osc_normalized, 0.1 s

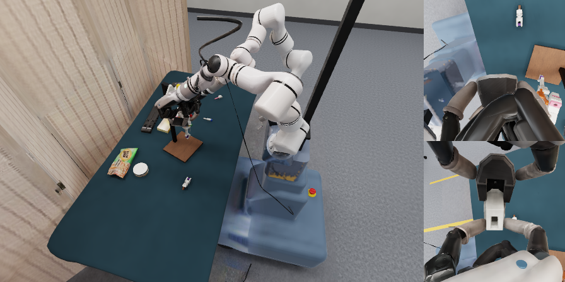R 389 148 382, -5 73 -68, 94 -19 -27, 22, tips 14 96 117, 4 119 150, -8 77 94, -25 82 78, -43 76 77. L 408 203 416, -30 -9 -95, 93 -24 -27, 50, tips 22 91 124, 44 133 144, 34 76 79, 51 74 70, 61 81 51. Camera 133 785 1053, 15 -63 -76, -97 -24 0

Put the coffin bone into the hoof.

[0.003, 0.009, 0.009, 0.000, 0.000, 0.000, 1.00, 0.000, 0.000, 0.000, 0.000, 0.000, 0.000, 0.000, 0.000, 0.000, 0.000, 0.000, 0.000, 0.000, 0.000, 0.000, 0.000, 0.000, 0.000, 0.000, 0.000, 0.000, 1.00, 0.000, 0.000, 0.000, 0.000, 0.000, 0.000, 0.000, 0.000, 0.000, 0.000, 0.000, 0.000, 0.000, 0.000, 0.000]
